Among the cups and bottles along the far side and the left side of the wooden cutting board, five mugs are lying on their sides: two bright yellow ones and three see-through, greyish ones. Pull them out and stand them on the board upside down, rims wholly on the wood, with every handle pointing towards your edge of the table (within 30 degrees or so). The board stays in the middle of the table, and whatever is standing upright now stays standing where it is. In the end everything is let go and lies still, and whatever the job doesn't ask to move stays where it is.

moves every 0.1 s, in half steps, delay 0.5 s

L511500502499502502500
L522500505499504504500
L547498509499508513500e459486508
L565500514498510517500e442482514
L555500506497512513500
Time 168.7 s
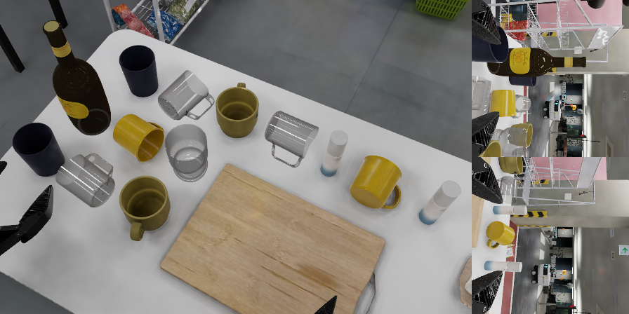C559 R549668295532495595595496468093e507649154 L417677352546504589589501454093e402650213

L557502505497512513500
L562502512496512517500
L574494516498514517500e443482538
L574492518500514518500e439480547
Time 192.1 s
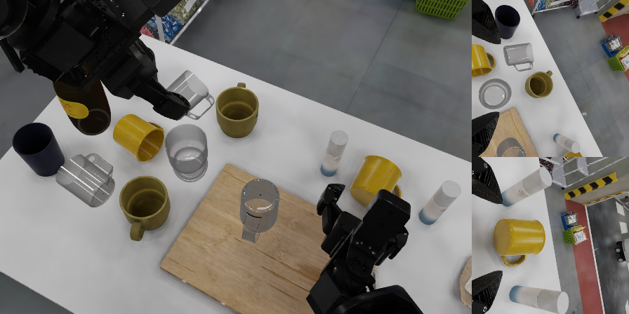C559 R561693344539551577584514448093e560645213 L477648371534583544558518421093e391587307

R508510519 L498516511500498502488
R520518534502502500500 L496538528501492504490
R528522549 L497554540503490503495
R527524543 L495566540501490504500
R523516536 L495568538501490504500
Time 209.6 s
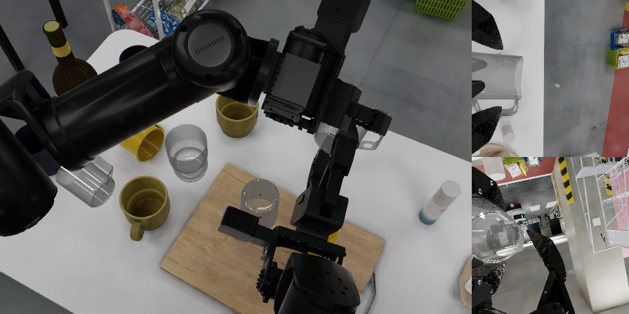C559 R542653356529486595517403480067e565630231 L545652358546580538581479446080e439610309

R496526466499494521490 L448520504507512504505
R494524464497492523490 L440528500508518506500
R495528462495492524490 L430530506508516506500
R499522461493494524490 L433530503508518506500
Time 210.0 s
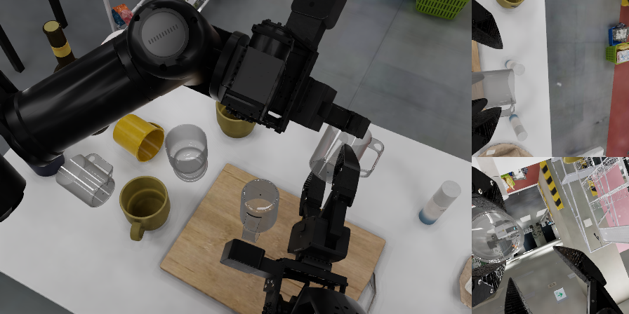C559 R540661346523490597537409481067e570634222 L534649355548580536576482438087e429611310

R499516459492496527490 L431530502508520508500
R499512461491496525490 L433528503506518509500
R501508459491496525490 L433526503506516507500
R506504455489496525490 L431528502506518507500
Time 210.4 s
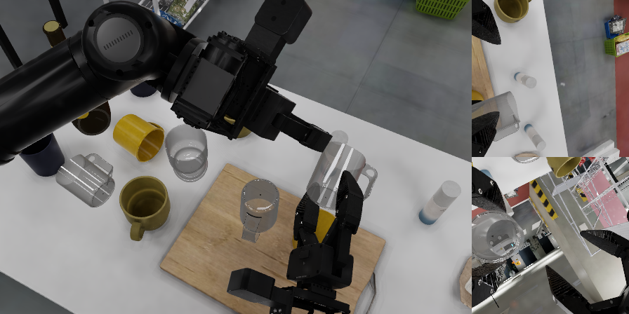C559 R539666339519495598552416485067e574635213 L523654355550580535569488429092e418611310

R506502455489498523490 L431528502506516509500
R506498457489498523490 L432528499504514509500
R502498456487498524490 L432530498504516509500
R506498457487500522490 L430532498504516509500
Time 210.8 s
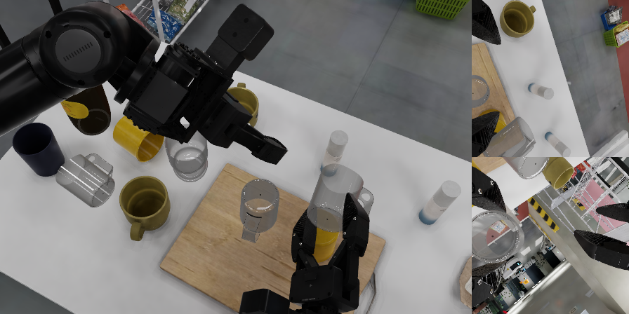C559 R539668331517504599567426492067e578634205 L511659355551580532559495419092e407609308

R503498460487500522490e513490458 L432532498504516509500
R503498462485502524490e511490460 L430532498504516509500
R506498464487504522490 L431530496502516510500
R505496468486504520490 L429532496503516512500
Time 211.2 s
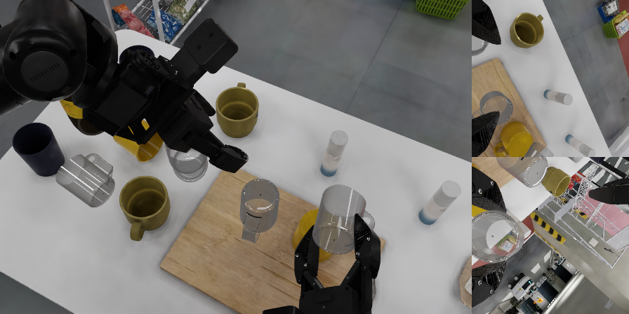C559 R540669322514515598578438499067e583631196 L498664356550582529549501413092e397607305

R503500469485506522490 L429532496505518511500
R504496472486506520490 L431530496504516509500
R506498472486506520490 L429532494503518512500
R506498472484506520490 L427534495503520512500
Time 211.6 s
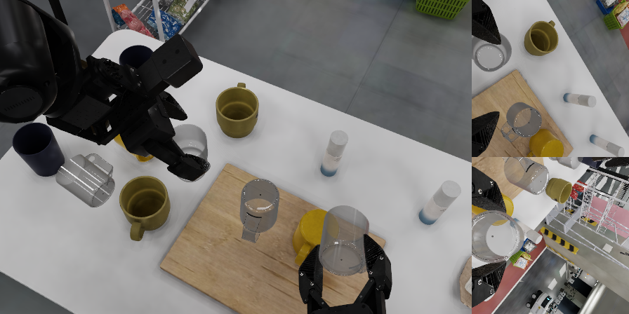C559 R541669315511527596587451503067e586629189 L484670356548584525538506408092e387603302

R506498472486506518490 L431532494503518512500
R505500476486508518490 L429532494503520514500
R502506475482512521490 L428532492503522514500
R500504482485510516490 L439528492503516512500
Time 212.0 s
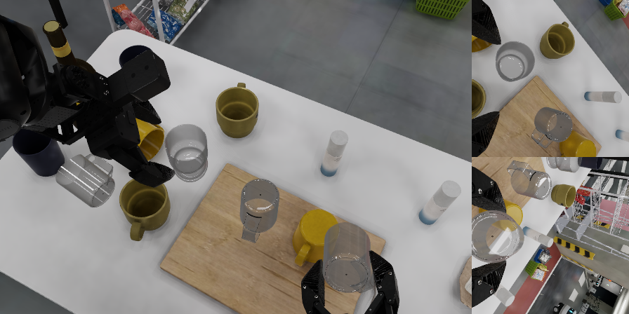C559 R541669309510540591594466505067e589626186 L471675356546586523525512404092e379599297

R497508486483514516490 L441526493501520514500
R493516487478518520490 L441524493502528516500
R490518492476522520490 L439524496502526516500
R492520494475522518490e476532537 L445522494502524516500
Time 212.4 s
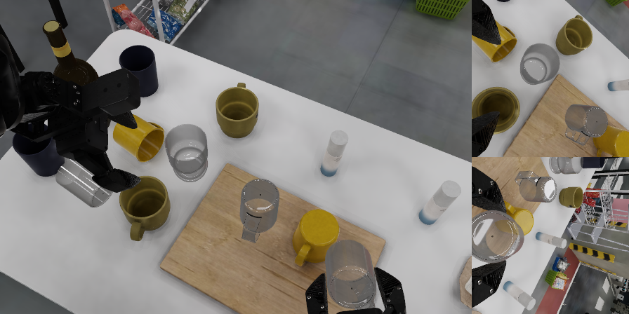C559 R542670303509552585598480502067e590624184 L458680356542589519509517402092e373595293

R488520494477522518490 L454518494502524516500
R490522494477526518490 L459516493502524516500
R489524496477528516490 L464512494501524514500
R487524499477528516490 L466510496501524514500
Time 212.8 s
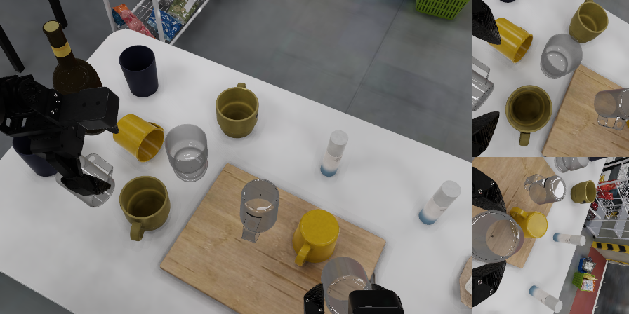C559 R541674300511566574599492492067e588626188 L448684356535592515489520403092e370593290

R486522501478530513490 L467510498502526516500
R488522503478530511490 L469508497502528516500
R484524502478530511490e497484556 L472506496501526514500
R488524501478532511490e529438571 L474506496501524514500
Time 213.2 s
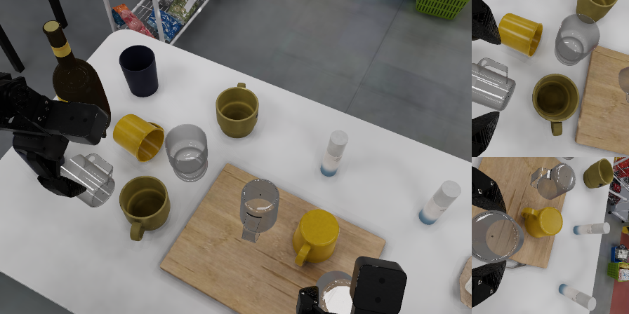C559 R539679298515579559597501475067e583632196 L440686355527596511470520407092e369593289

R494524499479528507490 L479506497501518512500
R498524499479526505490 L483506496500514508500
R494526499481522505490e504452559 L489504496499508504500
R497520503486518503490e496470544 L493504497
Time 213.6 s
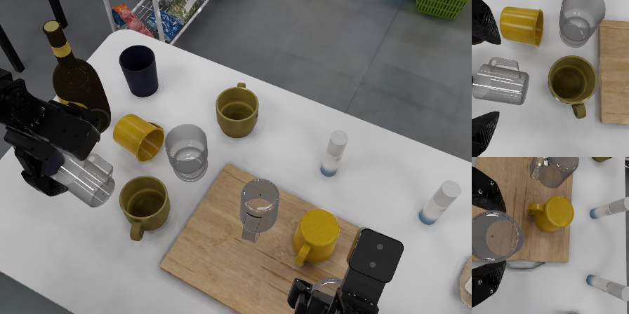C559 R536683298517589542588505453067e579633206 L434687355519598509450517415092e369593289

R498516500492510502490 L497502497
R498514499 L497502497
R496516499498502500490 L497502497
R496518499e504474518 L497502497
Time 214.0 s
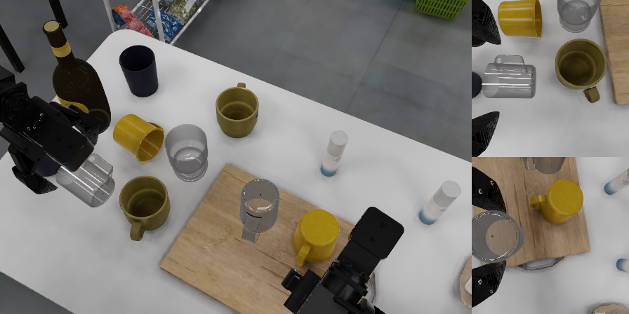C559 R535688298518595524577502436067e582624217 L431688355513599508441514421092e369593289

R496514499498502500490e509466521 L497502497
R504510499
R502512500
R500512498e502488508
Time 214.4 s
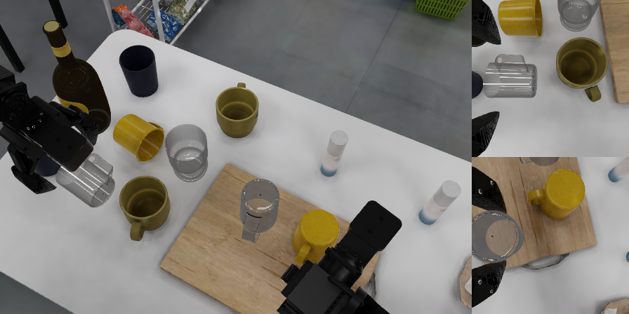C559 R535691298518596520573500432067e581620222 L431688355513599508441514421092e369593289

R498506499e502486508
hold
hold
hold
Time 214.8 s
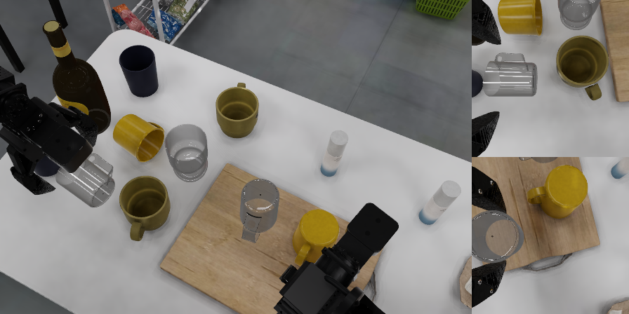C559 R534693298518596519573500431067e582617224 L431688354513599508441514421092e369593289

hold
hold
hold
hold
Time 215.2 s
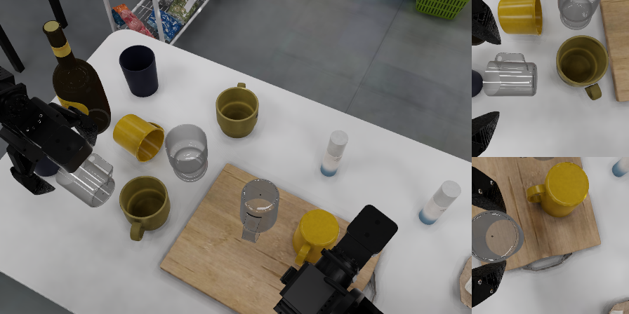C559 R534694298518596519573500431067e582616225 L431688354513599507441514421092e369593289

L502510500
L502522500
R500502500 L504544501502500500500
R500506500e505474513 L506560501
R500506500e506466517 L507566496
R504504501 L506562499
R504502499500500500514 L504550501
R504500499500500500514 L502542501
R501492498500500500513e505472511 L502526501500500500460
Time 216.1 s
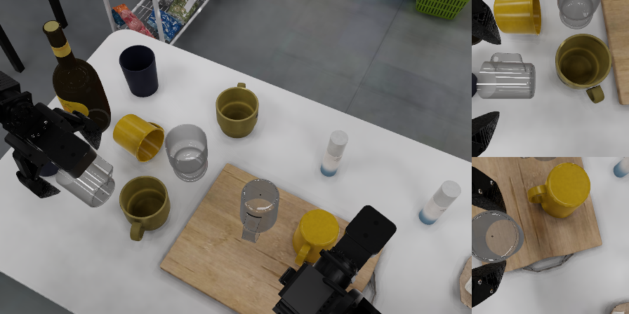C559 R534694298518597519572500431068e582615225 L432695355514599509441516421092e371595290

R499484496500500500507e506464515 L500514500500500500460
R497460497 L500504502500500500460
R490446492 L498502500500500500460
R481438496500496508500 L500494500500500500460
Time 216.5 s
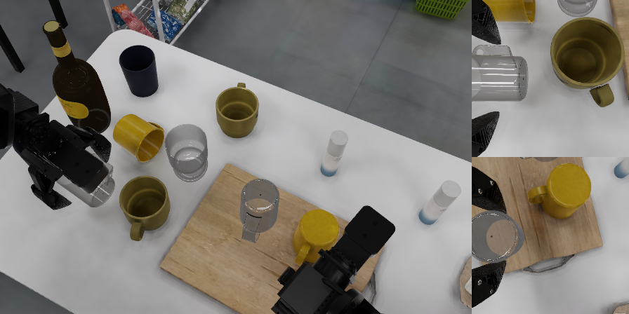C559 R534695298518596519573501431074e583610228 L434705355514599509441515421092e374599292

R472440503500494516500e516452500 L500486500500500500460
R465450516504490524512e518454496 L501462498500502500460
R458460524504486528512 L504440499501502498490
R462472521504488528510 L514428499507504494490
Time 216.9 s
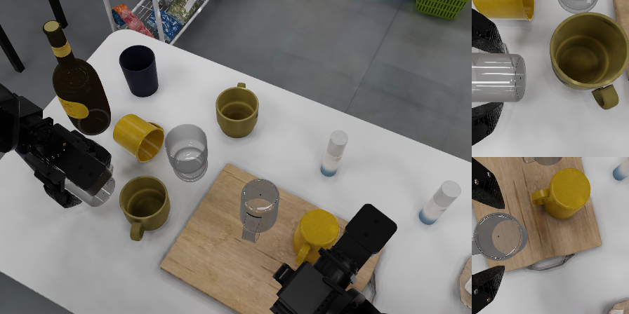C559 R532688296518597519573500432081e585605229 L434706355514599509441515421066e374600292

R466476522508490525505 L519426493508508492490
R471482517507492521500 L520436489506510492490
R471486515509492521500 L524438488508512490490
R467484516511492520500 L533438482509514488490
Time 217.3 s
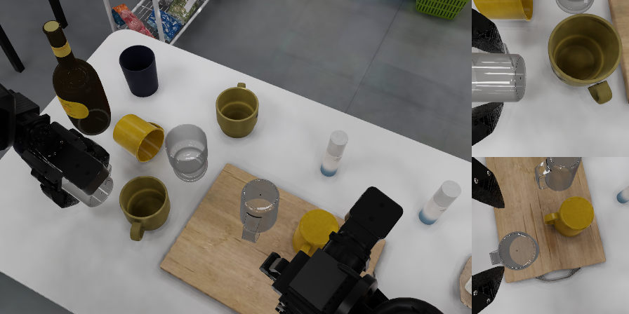C559 R523679298499598520577513438088e587599228 L434700354514599508440515422066e372598291

R468486514512494518500 L535438482511516487490
R466484514516494517500e506524480 L540444476511516487490
R464486513519492518500e505528476 L547448473511516487490
R463488511518494516500 L547454471509516488490
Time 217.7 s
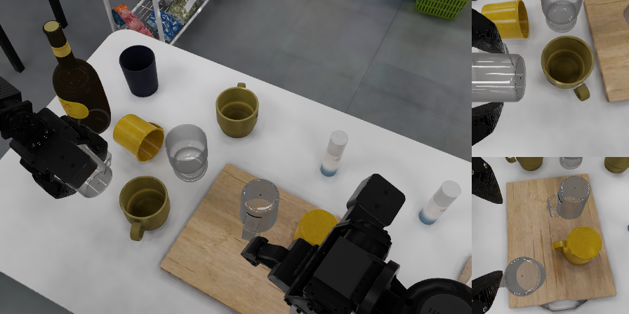C559 R515674302481595525578530445093e589599225 L438688351521597511436522427066e368592287

R467488510520496514500 L550464470511518487490
R463486511522494513500 L556472466511518487490
R467488510521494511500 L555480464509516488490
R465486510526494512500 L555486464511520487490
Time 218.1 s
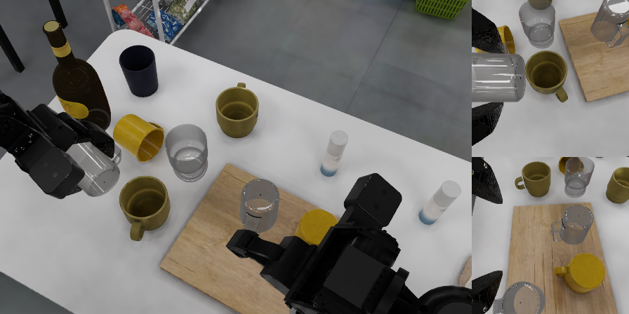C559 R507671305467588535576546454093e590602222 L446677346531594515431533436066e364587283

R462486511529494512500 L557490462513524485490
R474496502518496508500 L538496470506516490490
R473496500520496506500 L527498477506514490490
R474490510530496505500 L532494480511520485490
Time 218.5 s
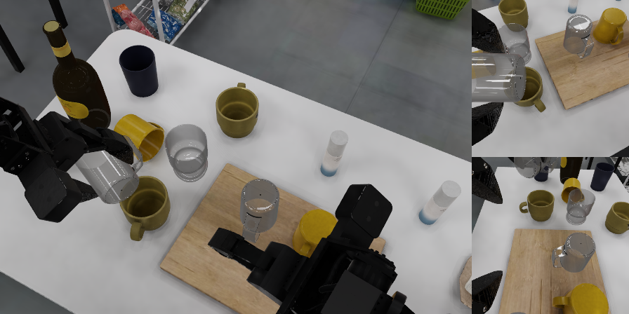C559 R500667308458578546572560465093e590606219 L457670340542589518427545448066e362585281

R466494504530494503500 L531496476511522485490
R472498503527496502500 L523498484511518487490
R470494503529496501500e488538484 L522500487511518487490
R473496500525494502500e488538484 L518504488509518488490
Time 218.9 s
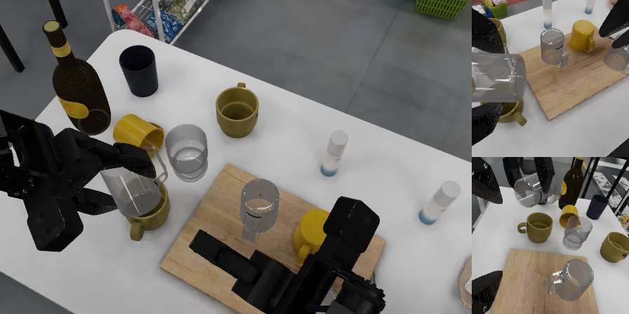C559 R494664311451565558569569480093e590610216 L466668334552583518426555461066e362585281

R481500498515496503500 L511504493504512493490
R491500504512500499500 L509504496504510493490
R488498503514498499500 L511500495506510492490
R485500499515496501500 L511504493504510493490
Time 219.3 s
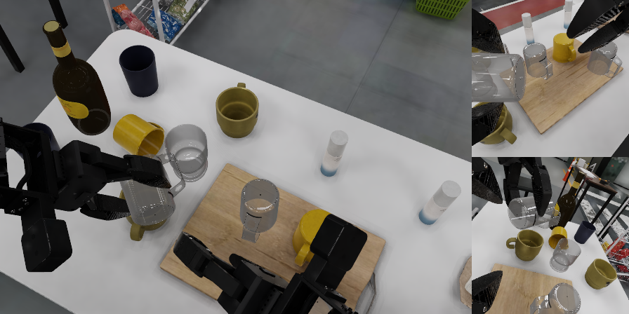C559 R488661313448549570569573499093e589615214 L473667330564575516428566478066e362585281

R490502502513498501500 L509502496505508495490
R490502502510498500500 L509504496505508495490
R488500501512498499500 L511502493504510493490
R494500501508500500500 L505504497503506495490
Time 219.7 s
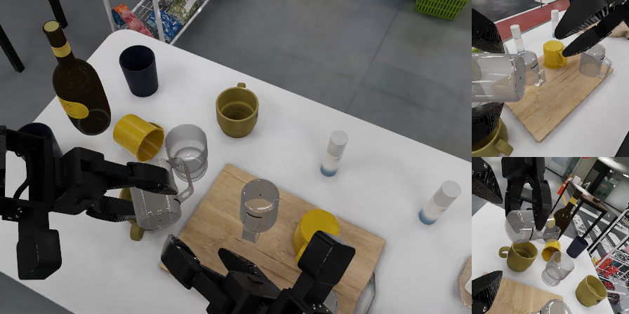C559 R484660313446540574568573510093e587619213 L475667329570571513431571487066e362586281

R498506499
R502504500
hold
hold
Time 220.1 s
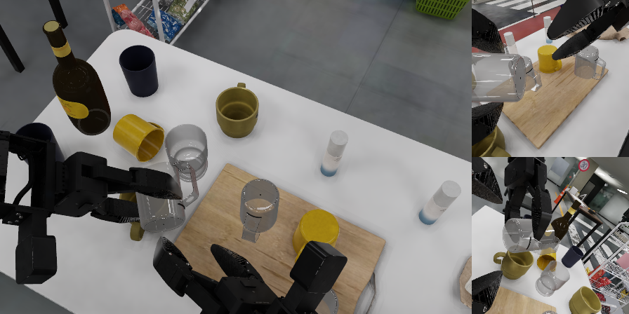C559 R482658314445533577567572518093e586622212 L477667327574567510434575494066e363587282

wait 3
R496504509
R490506519
R478510536
R471514550
R469516552
R470514548
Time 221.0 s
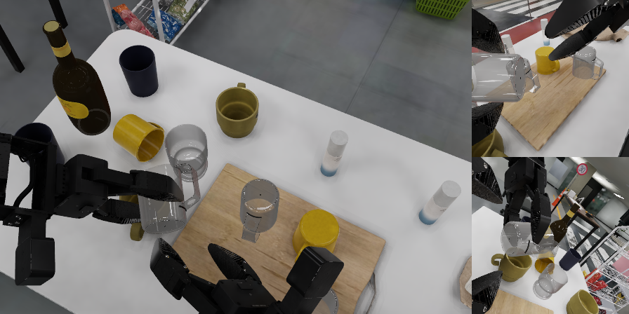C559 R481660314445532577567572518093e584623213 L477667327574566510434575495066e363587282

R474512539
R477510532
R486506520500500500460
R494502508500500500460
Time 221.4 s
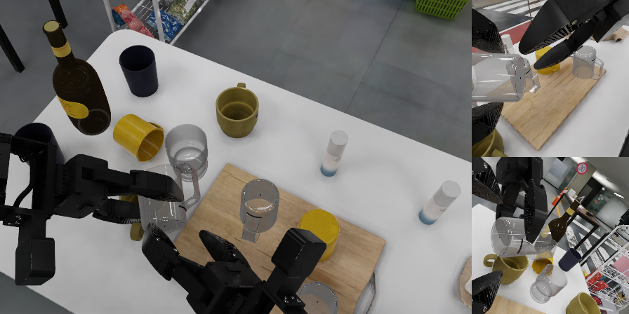C559 R476663322445532577567572518093e579625219 L477667327574566510434575495066e363587282

R497500503500498500460
R497500503500498500460
R499500502500500500460
R498500500500500500460
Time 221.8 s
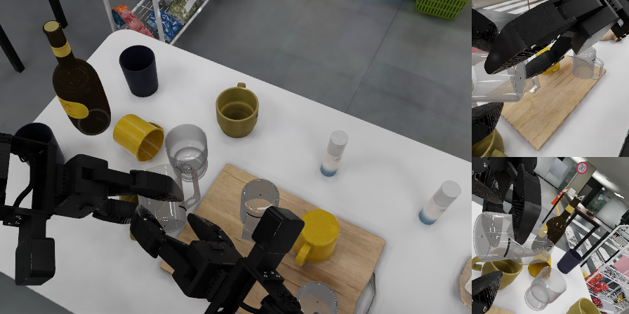C559 R472665329445532577567572518088e574627225 L477667327574566510434575495066e363587282

R498498500500500500460 L501498498500502500527
L500498498500500500527
L500498498500500500525
L496498501500500500514
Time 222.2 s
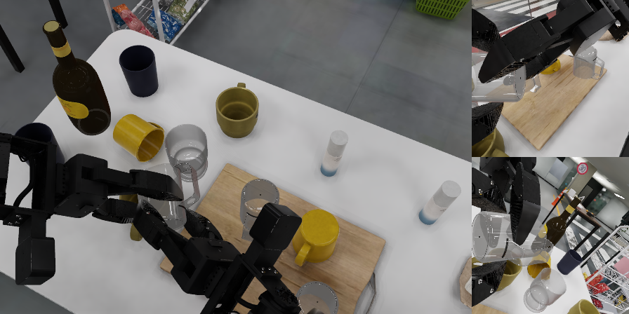C559 R472665329444532577567572519066e574627225 L477668327574566511434575495066e363587282

L492494500
L486488501
R500500500499498496490 L474476502
R498502499500496492490 L463466500
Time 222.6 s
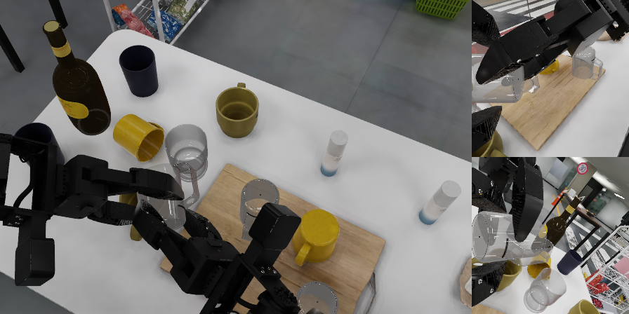C559 R472665329444532577567572519066e574627225 L478667327574566510434575495089e363587282

R498502499502492483490e502490510 L454466515499494504500
R495508495502488475490e504482516 L451470526496488507500
R496502499503488470490 L456488547494482510500
R495502497504486466490 L460506565493476512500
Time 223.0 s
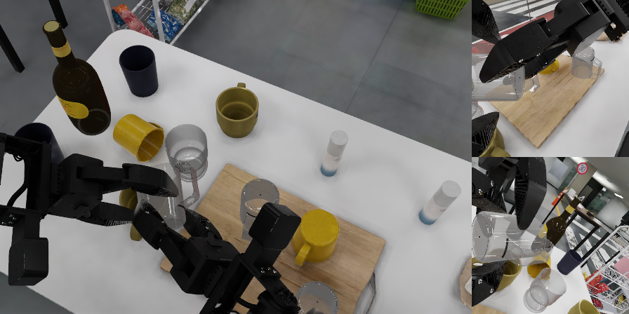C559 R472666329444533576568571519066e574626226 L475665326574566509434575495093e362585280

R495502495503490479490 L478508546496484507500
R498502499504490481490 L486514544496484507500
R499510496502488475490 L482526556490480511500
R498504499502490475490 L482524554492480510500
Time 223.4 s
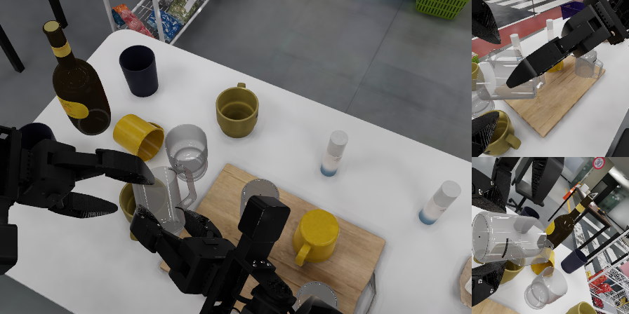C559 R471667328445541573577559524066e574623228 L466660331571570512431572488093e360581276

R500502500503490477490 L482526556492480510500
R497506497504486474490 L483534557490478511500
R500506498502488475490 L484532555492480510500
R500506498502488475490 L484534553492480510500
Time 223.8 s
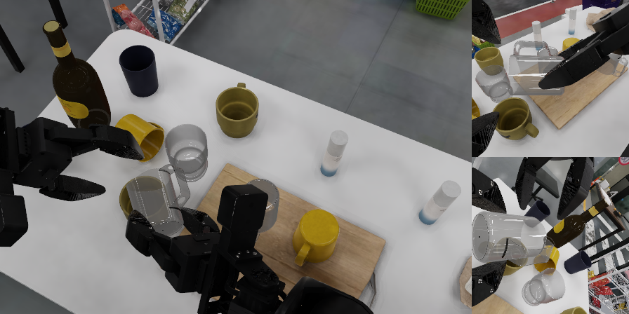C559 R470668327447549569583545532066e574617233 L461664341563575518429566474093e361582278

R500506498502484475490e489474523 L483538557492478510500
R502506500503486479490e490478517 L487532550494480508500
R502502501503484479490 L487532548492480510500
R501506498502476473490 L484534555491476512500
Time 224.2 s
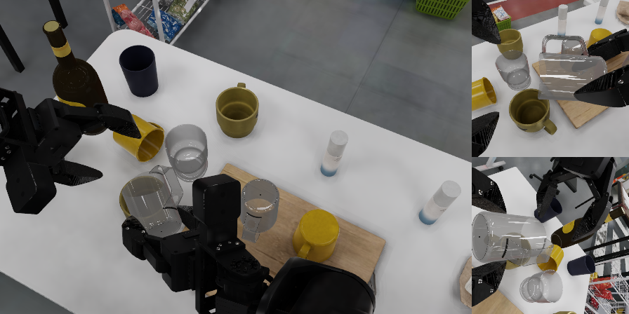C559 R469669326450556566587530539066e573611239 L458670352555581521429558460093e364587283

R502506500501474469490 L490530552490478511500
R505506503503474469490 L491524541492482508500
R502506501503472469490 L494518534496484507500
R506508501503474469490e469466526 L494516528495486505500
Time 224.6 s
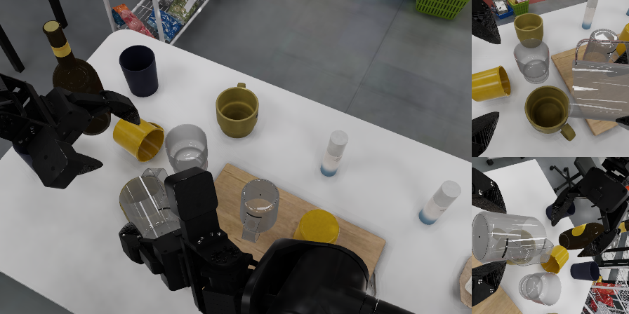C559 R469671325453563562586516549066e570605243 L454678362545586524432550447093e369592288

R507506503503472470490e472472521 L495514524495486505500
R507504503504472474490 L491514525496486507500
R512500506507470476490 L497514521495488505500e521524511
R515506503507468476490 L497514521495488505500e521526510
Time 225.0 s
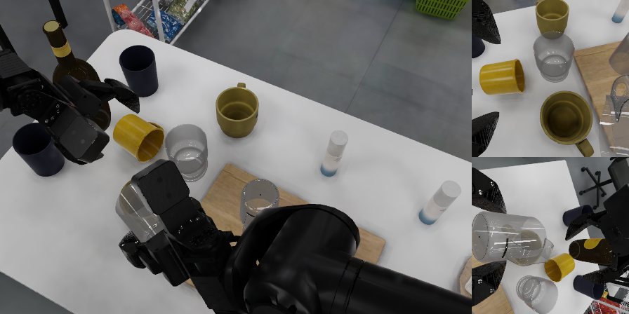C559 R469673324456573553575498566066e565596249 L451683371535590525437542435093e374597293

R519506504507470476490 L495512515497490503500
R519506504507470476490e485482508 L497508513497492503500
R520506506507468476490e487488505 L496506507
R515506503507470478490
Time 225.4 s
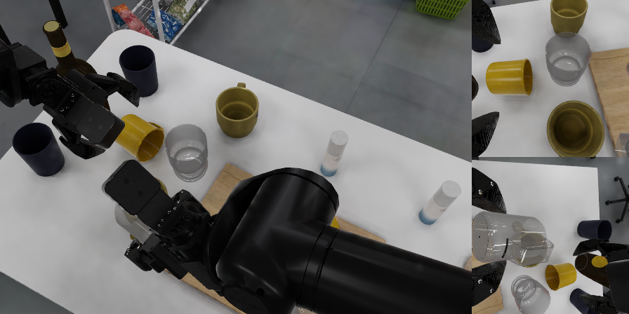C559 R469674324460579546558483580066e560589253 L450686375529593524441537428093e378600296

R515506503507470476490
R517506502507468476490
R517504504507468476490e491492504
R522506505507468476490e500512500
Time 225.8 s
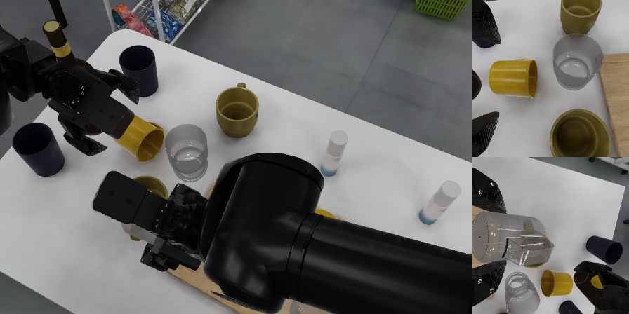C559 R472675325463583541534471589066e556583255 L450688377526594523445534424093e381603297

R512508499505468478490
R514508499505470478490
R516508500505468478490
R514508499504466481490
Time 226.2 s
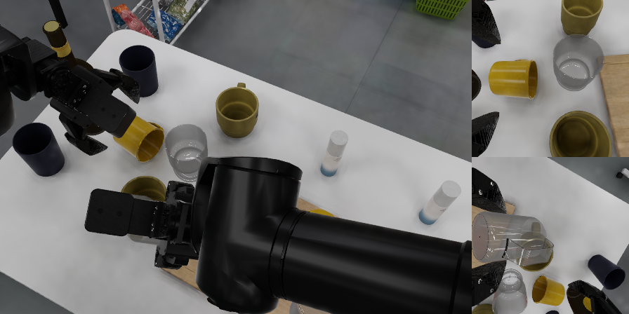C559 R475676325469587537507463593066e554580256 L450688378526594523445534424093e381603298

R519510502504468481490
R522508505506468480490
R522508505504466481490
R524506505504466481490
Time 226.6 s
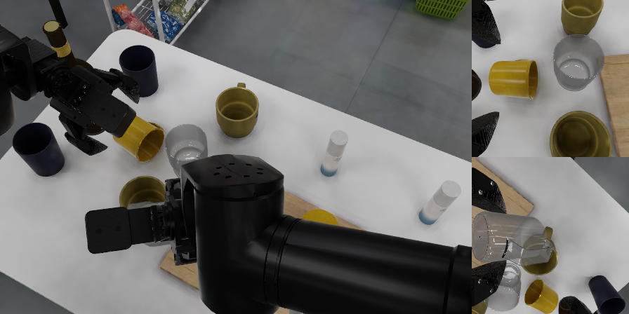C559 R477677325474590534479460589066e553581256 L450688378526594523445534424093e381603298

R524506507506468480490
R522506505506468480490
R520508506504468483490
R522508505504468483490
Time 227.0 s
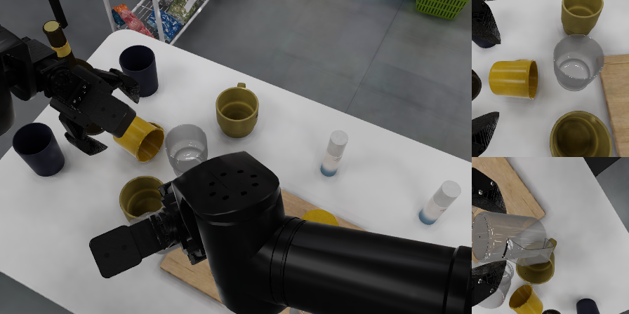C559 R479679325477593530452462579066e554581256 L450688378526594523445534424093e381603298

R522510505506468480490
R517510504506468480490e504524499
R511510502508468482490
R511510502510470483490
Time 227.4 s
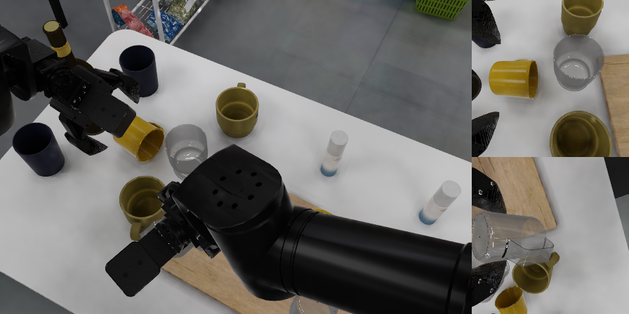C559 R483680326482594529429468563066e554581256 L450688378526594523445534424093e381603298

R513512501514470482490
R508514498516470482490
R505516495516472480490e507520496
R505516495518474481490e509526496
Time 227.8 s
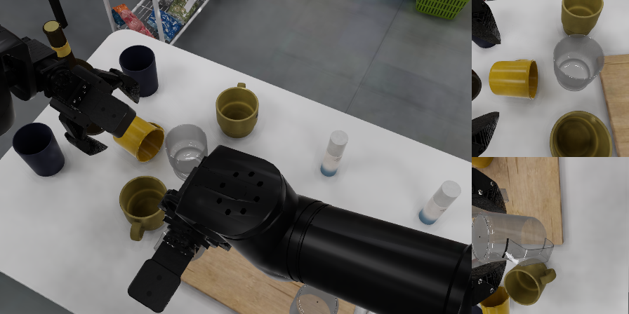C559 R486681326488595530412476541066e554584256 L450688378526594523445534424093e381603298

R503520493521476483490
R504522493525478482490
R502526491521482485490e510538491
R502526489516486488490e512548489
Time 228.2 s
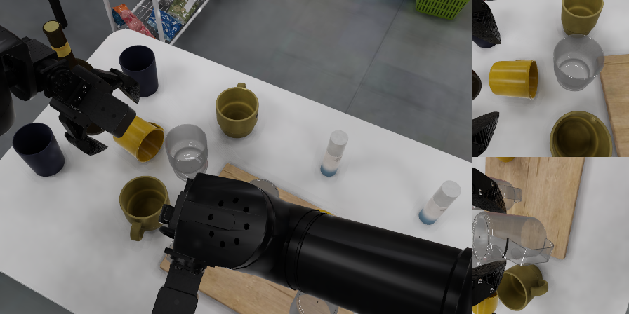C559 R487683327495592539403486519066e554585256 L450688378526594523445534424093e381603298

R503520493507496494490
R501514496
R502512501504500499490e508532490
R504516501e511542487
